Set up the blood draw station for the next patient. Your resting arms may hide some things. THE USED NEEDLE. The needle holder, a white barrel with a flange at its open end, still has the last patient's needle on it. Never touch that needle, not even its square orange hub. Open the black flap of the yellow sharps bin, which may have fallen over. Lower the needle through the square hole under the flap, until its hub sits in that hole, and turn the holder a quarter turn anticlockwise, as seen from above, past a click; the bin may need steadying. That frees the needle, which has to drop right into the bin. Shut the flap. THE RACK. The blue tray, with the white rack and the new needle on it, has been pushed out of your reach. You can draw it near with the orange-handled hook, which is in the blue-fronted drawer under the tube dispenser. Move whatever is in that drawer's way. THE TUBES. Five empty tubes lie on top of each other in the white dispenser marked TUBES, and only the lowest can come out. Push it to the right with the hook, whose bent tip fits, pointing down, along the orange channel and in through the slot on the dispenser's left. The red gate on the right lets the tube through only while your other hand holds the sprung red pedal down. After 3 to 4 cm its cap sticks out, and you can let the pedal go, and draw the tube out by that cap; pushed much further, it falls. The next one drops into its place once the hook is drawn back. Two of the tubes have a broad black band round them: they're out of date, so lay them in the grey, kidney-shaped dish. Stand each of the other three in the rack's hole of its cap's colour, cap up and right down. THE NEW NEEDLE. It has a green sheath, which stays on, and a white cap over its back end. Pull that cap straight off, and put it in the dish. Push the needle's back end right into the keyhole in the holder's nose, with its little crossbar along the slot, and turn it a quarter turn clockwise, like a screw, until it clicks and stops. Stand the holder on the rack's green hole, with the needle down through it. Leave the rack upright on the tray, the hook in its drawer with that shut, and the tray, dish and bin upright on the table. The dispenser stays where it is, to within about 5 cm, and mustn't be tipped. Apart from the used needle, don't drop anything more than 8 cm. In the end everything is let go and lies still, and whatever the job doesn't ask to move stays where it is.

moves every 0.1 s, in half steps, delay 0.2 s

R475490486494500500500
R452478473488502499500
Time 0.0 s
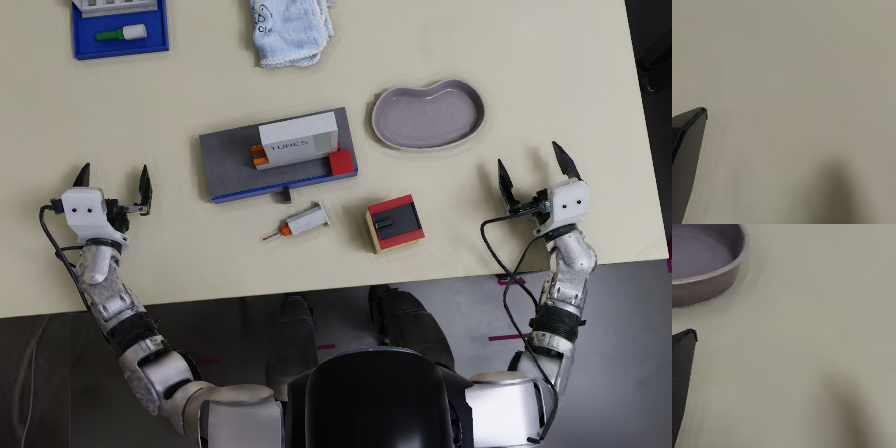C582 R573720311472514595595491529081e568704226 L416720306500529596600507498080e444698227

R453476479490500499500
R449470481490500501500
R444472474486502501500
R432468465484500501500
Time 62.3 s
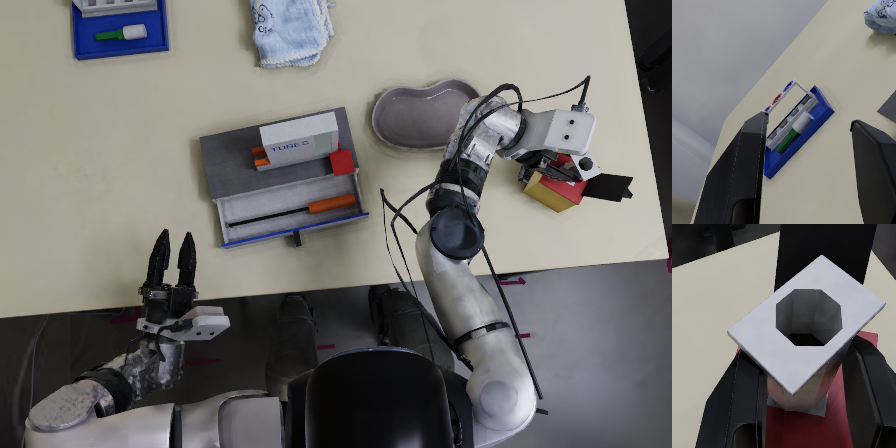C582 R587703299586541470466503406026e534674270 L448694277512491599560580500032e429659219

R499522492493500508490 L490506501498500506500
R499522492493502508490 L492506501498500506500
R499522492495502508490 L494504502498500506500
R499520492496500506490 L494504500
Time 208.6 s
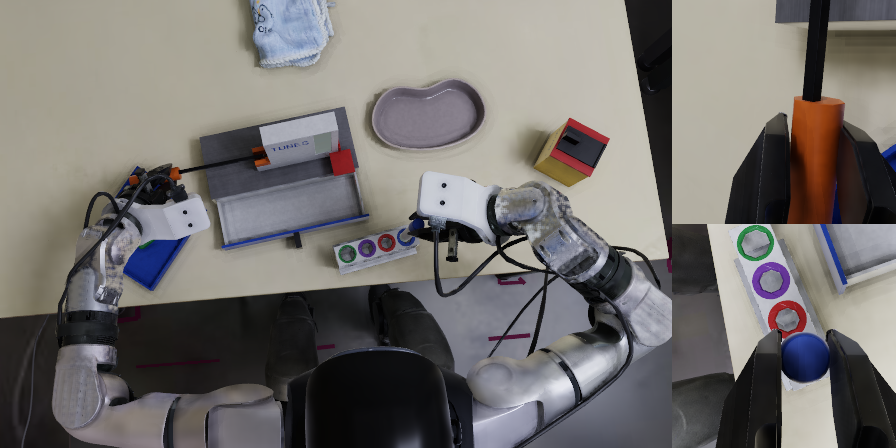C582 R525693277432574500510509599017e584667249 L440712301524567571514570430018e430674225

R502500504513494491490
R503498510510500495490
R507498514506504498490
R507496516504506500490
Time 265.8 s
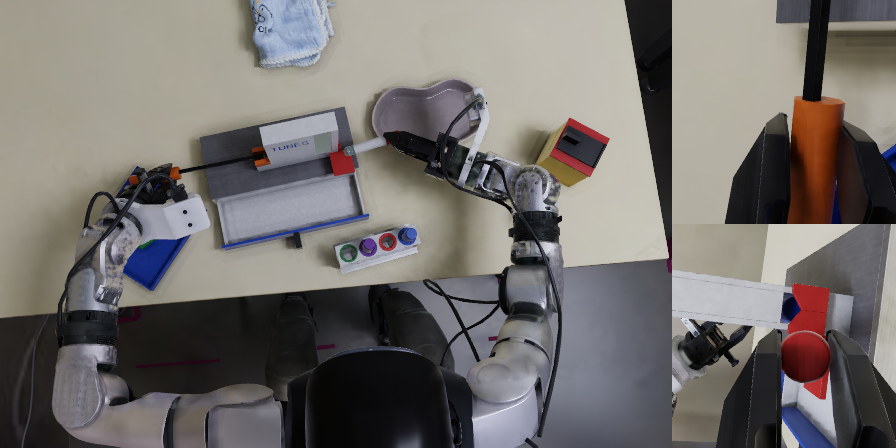C582 R517705311408515537523595519017e565691256 L440712302524567571514570430018e430674225

R502474472528484468490
R504476472528484468490
R504478472528486468490
R504478472528486468490
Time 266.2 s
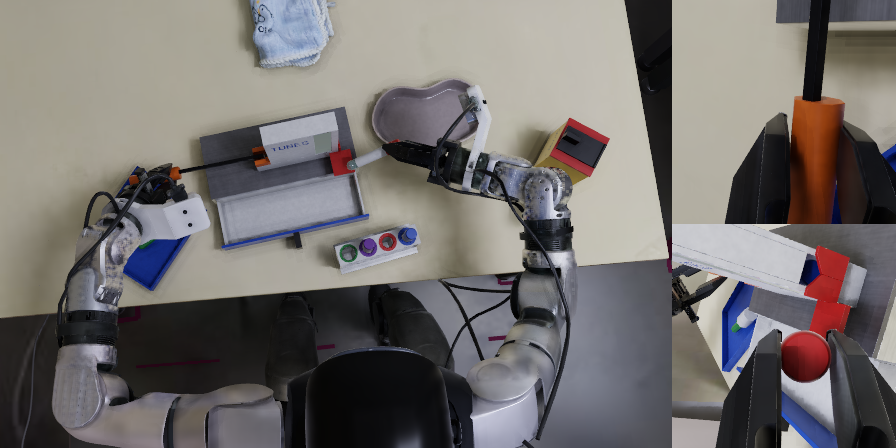C582 R517701306409527530538585538017e568690254 L440712302524567571514570430018e430674225

R504478472526486470490
R506478474526486468490
R504476476528486470490
R506478476528486470490
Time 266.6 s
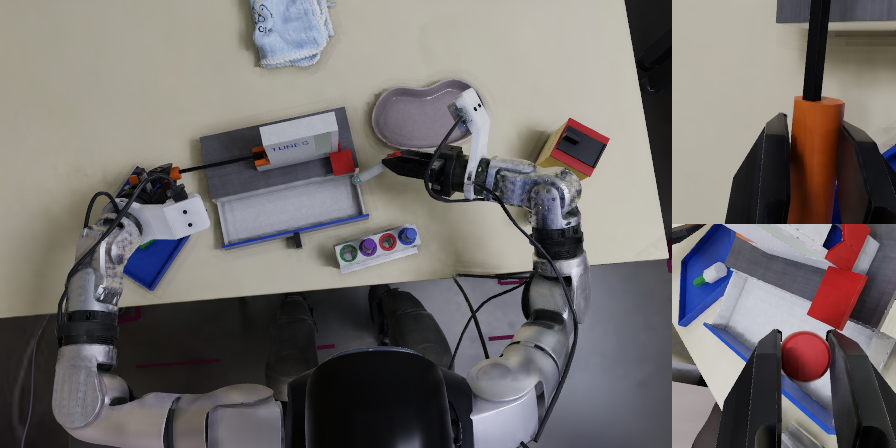C582 R517698300412540526547569554017e571687254 L440712302524567571514570430018e430674225

R506484476528482474490
R506488476526476478490e526462500
R507498478524472477490e526460498
R505500480523472481490
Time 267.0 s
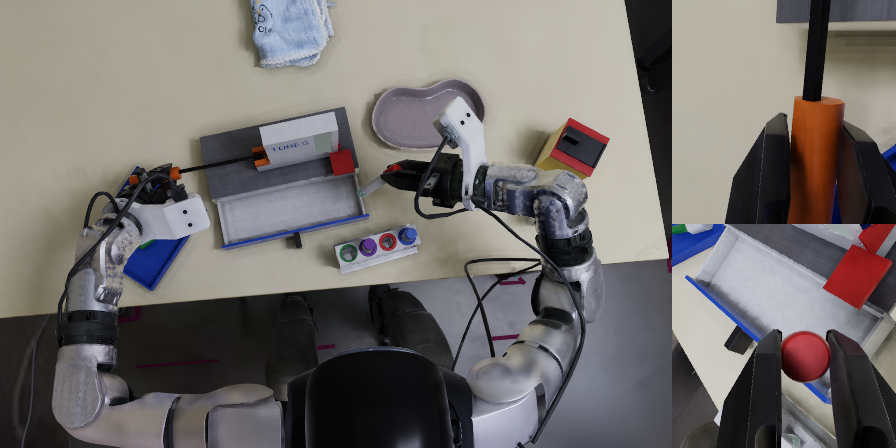C582 R517694295415548522548554569017e574684254 L440712302524567571514570430018e430674225

R503502478523470483490
R507500482523470481490
R507500484525470482490
R507500484525472482490
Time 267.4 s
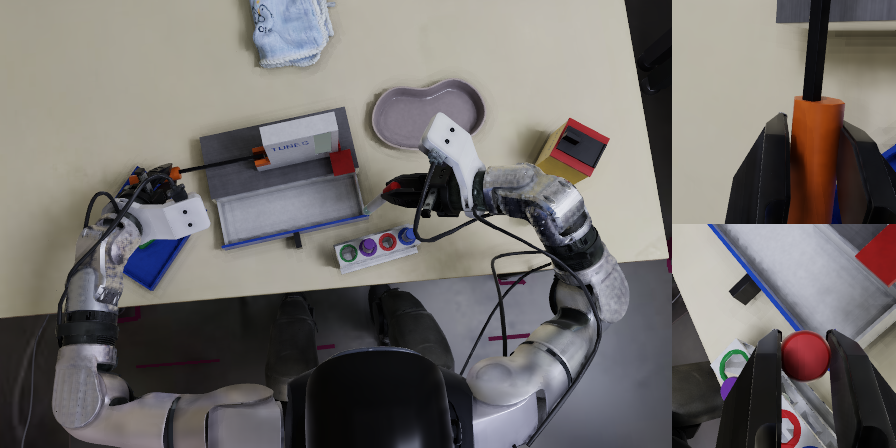C582 R516694289417555510537540584017e577678254 L440712302524567571514570430018e430674225

R507502482525472484490
R507498484525470484490
R507498484525470484490
R507498486525470482490
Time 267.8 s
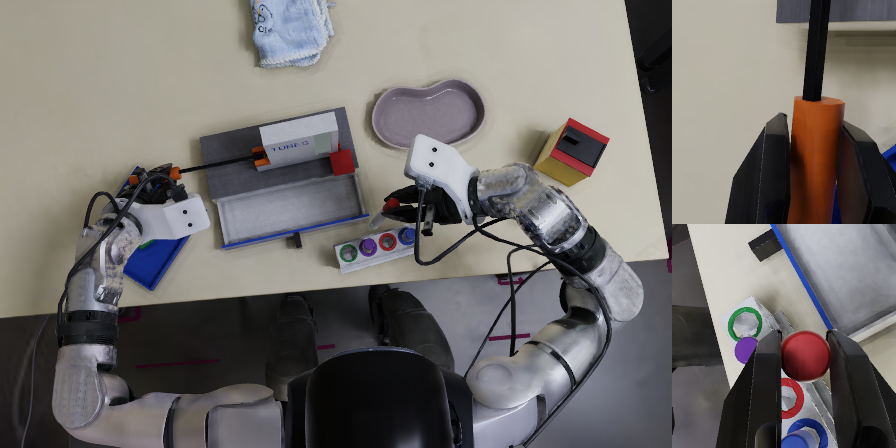C582 R516694282422563498518525595017e578673255 L440712302524567571514570430018e430674225

R506500496519482489490
R506500498517486489490
R506498498517486491490
R508498499519484489490
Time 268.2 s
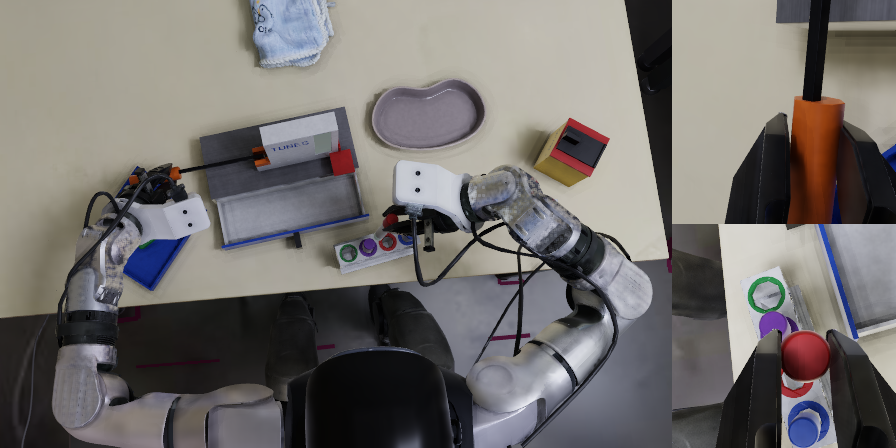C582 R516694278428569491503515599017e579669255 L440712302524567571514570430018e430674225

R508498501519484491490
R506498500519486491490
R504496500519486491490
R504496504517488491490
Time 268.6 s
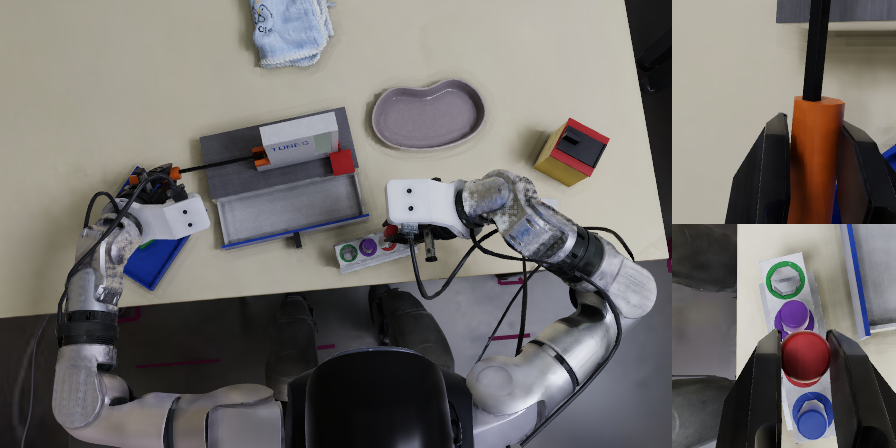C582 R517694275433573488492509599017e579668256 L440712302524567571514570430018e430674225

R505498510512496495490
R505498516508502499490
R505496518508506501490
R505496518506506500490
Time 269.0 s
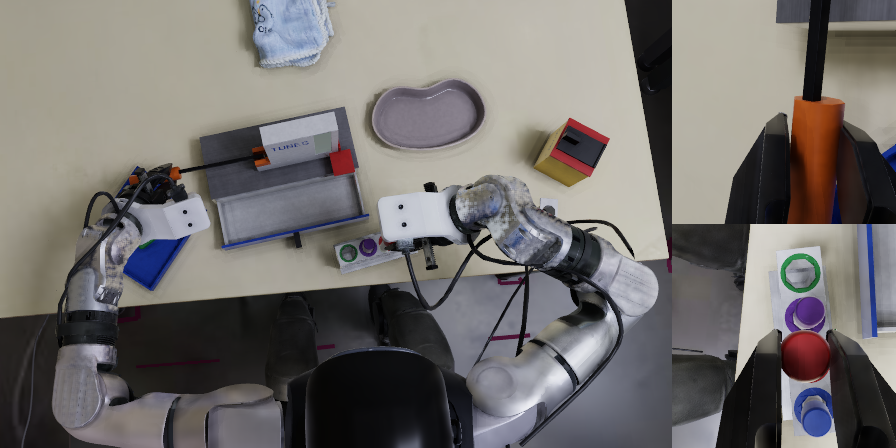C582 R517694273437577486483504598017e579666256 L440712302524567571514570430018e430674225

R505496518506506500490
R505496518506506500490
R505496518506506500490
R505496520508506501490
R505496520508506501490
R505496520508506501490
R505496518506508500490
R505496518506508500490
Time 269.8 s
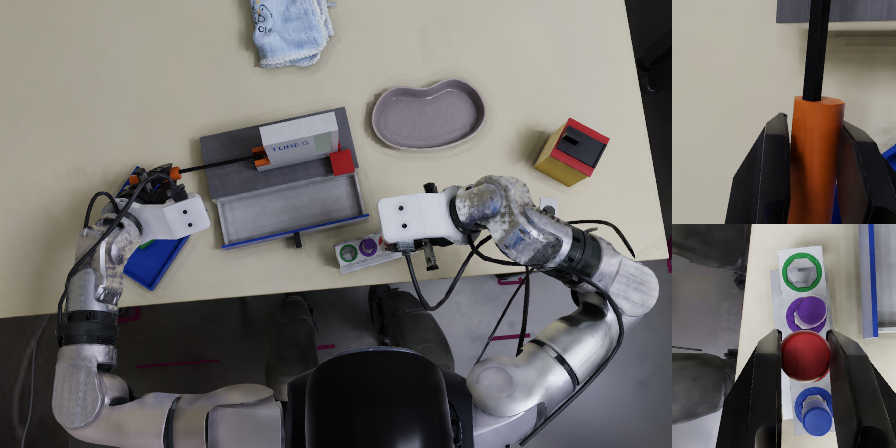C582 R517694273437577486482504598017e579666256 L440712302524567571514570430018e430674225

R503496514504506502490
R503496514504504502490
R501496512504504500490
R501496514504504500490
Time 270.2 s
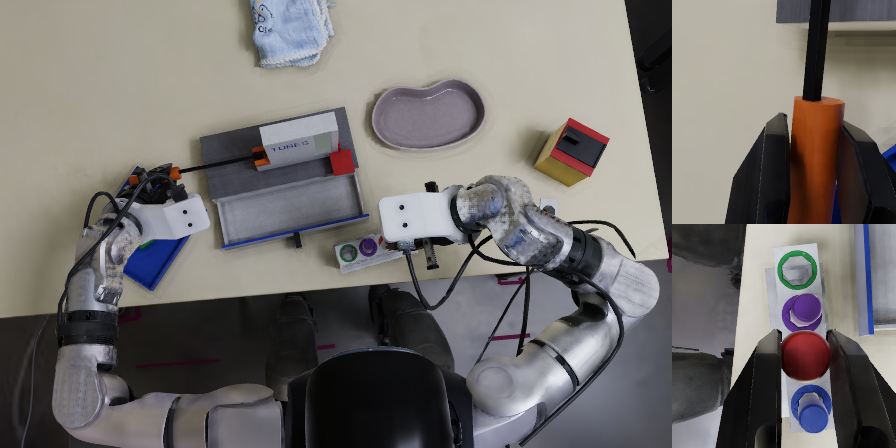C582 R517694273437577487483503598017e579666256 L440712302524567571514570430018e430674225

R503498512504506500490
R503498512504506500490
R503498512504504500490
R501496512
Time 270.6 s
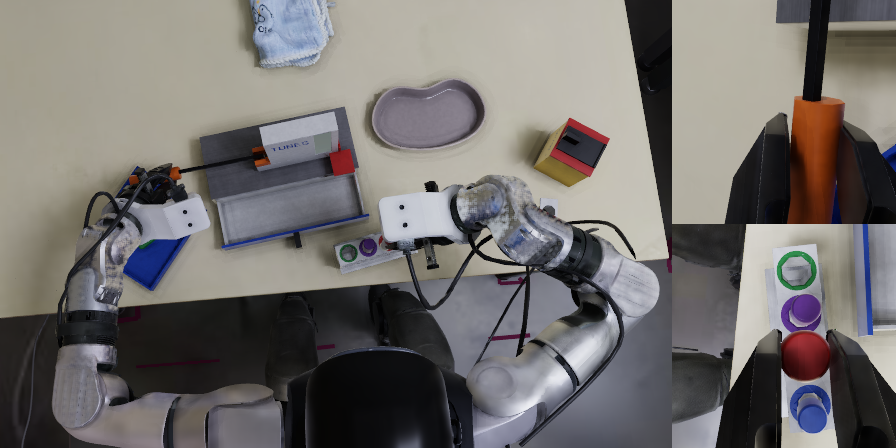C582 R517694273437577487483503599017e579666256 L440712302524567571514570430018e430674225

R501496512
R501496512
R501498512
R501498512
R501496512
R503500518506506502490
R502506524508508503490
R503504522508508503490
R505506518506506502490
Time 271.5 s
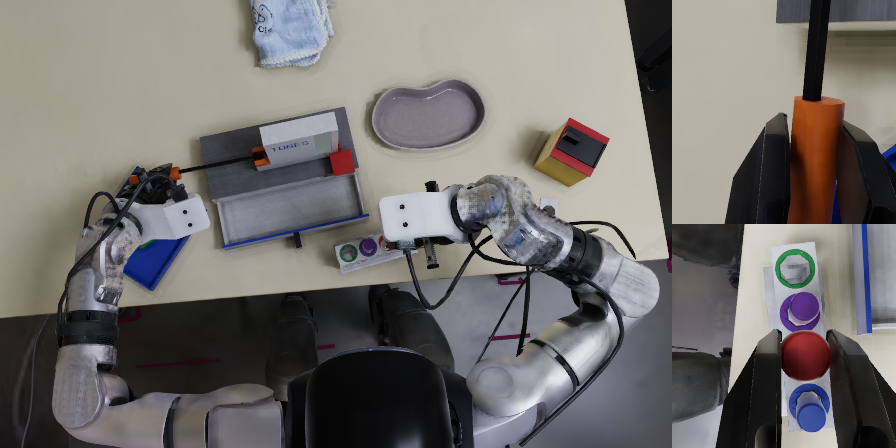C582 R517695274437577488484502599017e579667256 L440712302524567571514570430018e430674225

R505510514
R505514516504504500490
R505508514504504500490
R503504514504504500490
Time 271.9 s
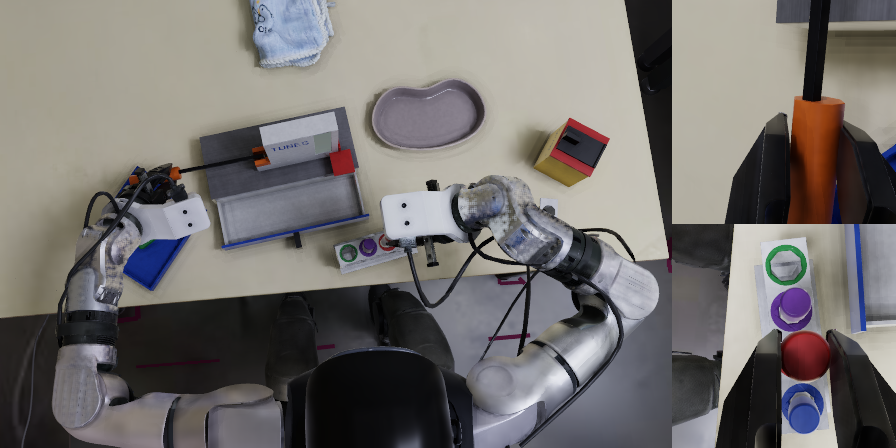C582 R517697275436576489485502599017e579668255 L440712302524567571514570430018e430674225

R503500512
R504500506502502500490
R502502500500500498490
hold
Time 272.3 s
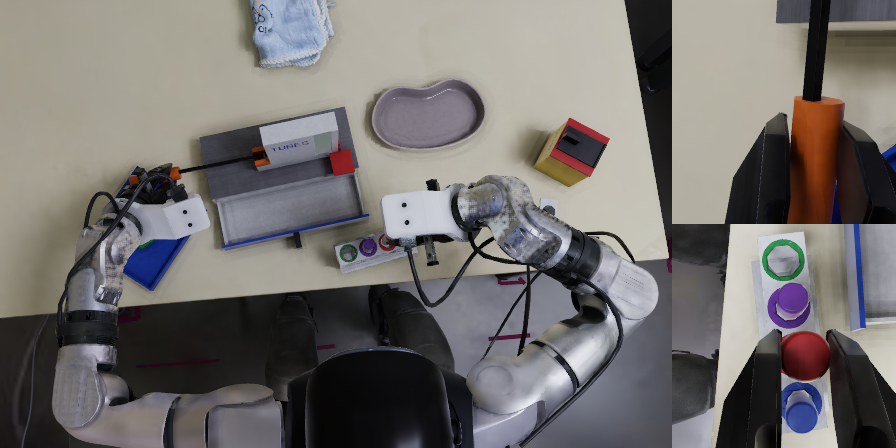C582 R518698275436576489485501599017e579668255 L440712302524567571514570430018e430674225

R504500506
R501498508
R501498508
R501498510
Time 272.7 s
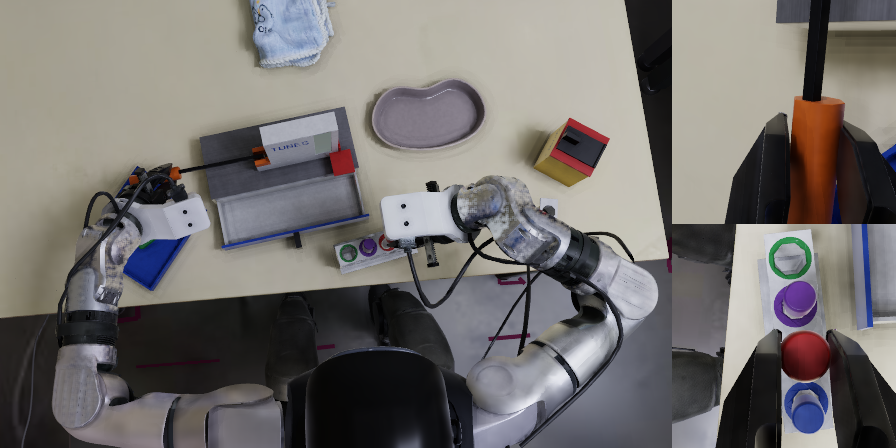C582 R518698274437577487484503599017e579668255 L440712302524567571514570430018e430674225

R501498510
R501498510
R501498510
R501496510
R501496508
R502498506
R502498506
R502498506
R502498506
R502498506
R500498506
R500498504
R500498504
R502498504
R502498506
R502498506
R502498504
R502498504
R502498504
R502498506
R502502506
R501508508
R501514508
R500516506
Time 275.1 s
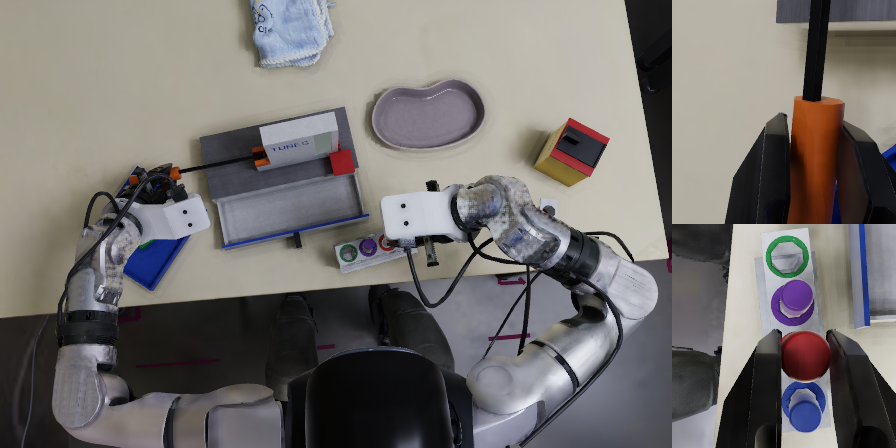C582 R518698275437577488484502599017e579668255 L440712302524567571514570430018e430674225

R500516506
R500516504
R502516504
R500518502
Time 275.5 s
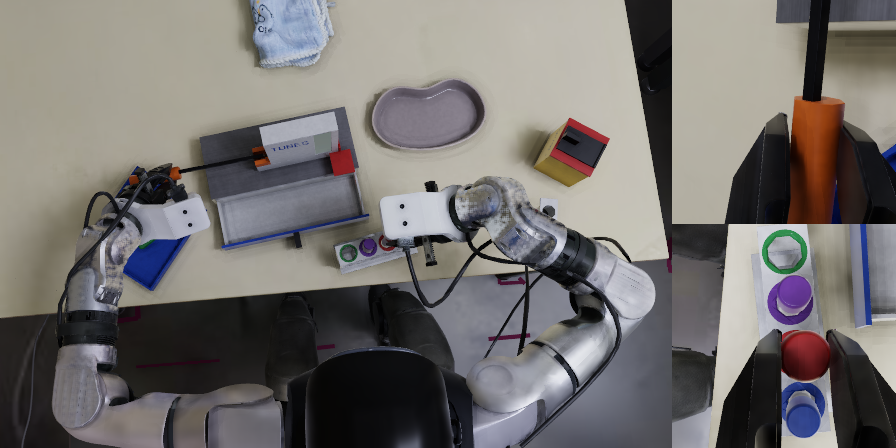C582 R518701275437577489484502599017e579670255 L440712302524567571514570430018e430674225

R500516504
R500516504
R500518504
R500518502
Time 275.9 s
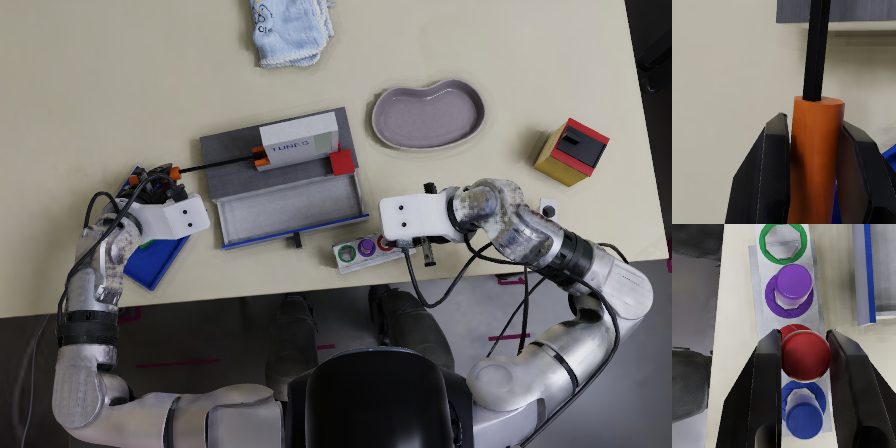C582 R518704275437577488484502599017e579671254 L440712302524567571514570430018e430674225

R502512502
R502510502
R500512502
R500516504
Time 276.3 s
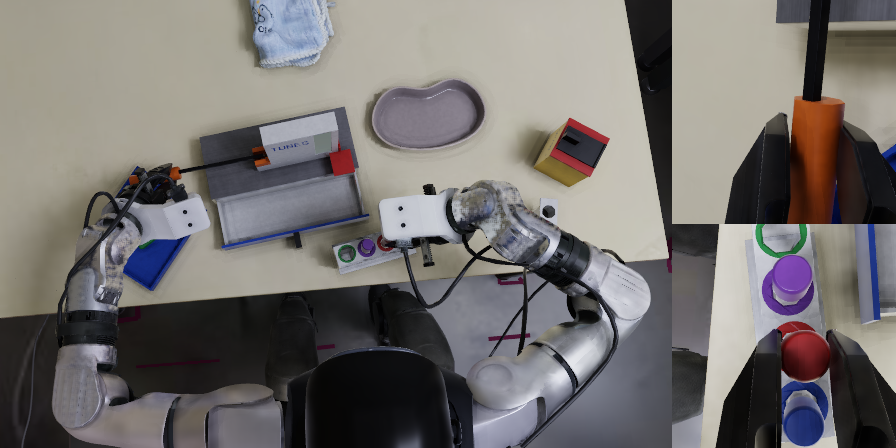C582 R518706275437577489485502599017e579672254 L440712302524567571514570430018e430674225

R500518502
R502518502
R502510502
R500504504
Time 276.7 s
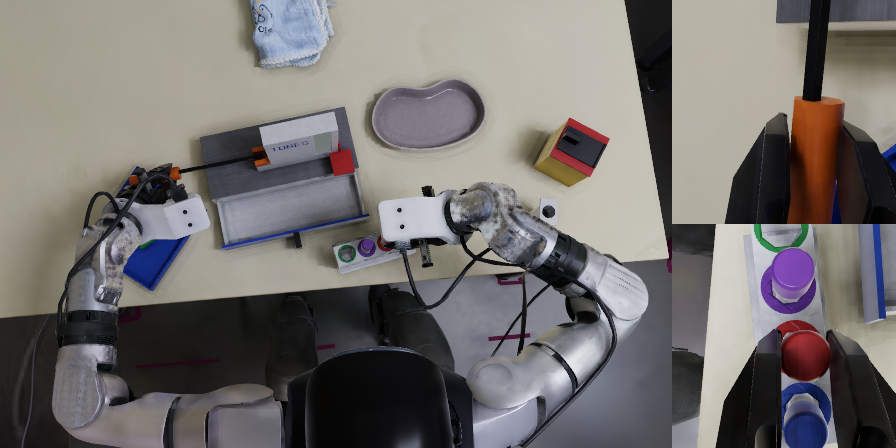C582 R518709275437577489485502599017e579674253 L440712302524567571514570430018e430674225

hold
hold
hold
hold
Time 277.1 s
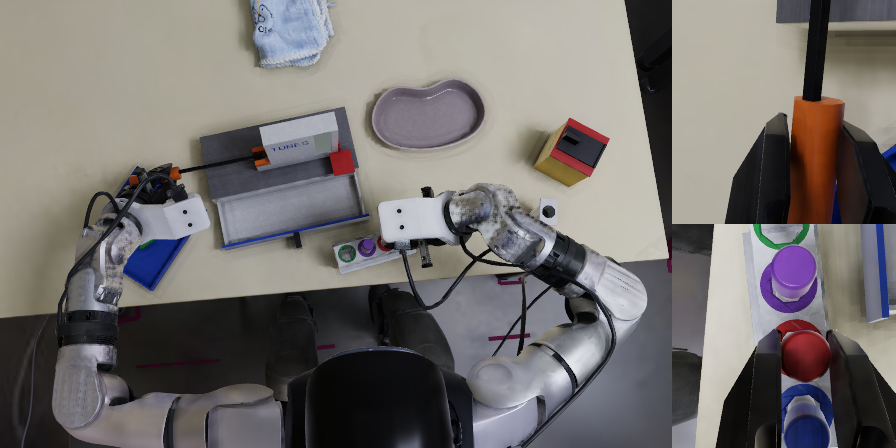C582 R518710275437577489485502599017e579674253 L440712302524567571514570430018e430674225

R502500502502500500514
R502500502502500500513
R500500500500500500510
hold
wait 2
